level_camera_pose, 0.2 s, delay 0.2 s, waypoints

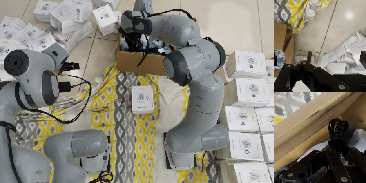R -48 953 627, -23 94 -25, -73 0 68, 21. L -336 703 368, -4 90 43, -100 -2 -5, 87. Camera 1080, -1 94 33, 100 1 0
R488738407477594475427500568021 L416676342496590543400498495087

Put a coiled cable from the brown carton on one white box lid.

R491723409477594475428501569000
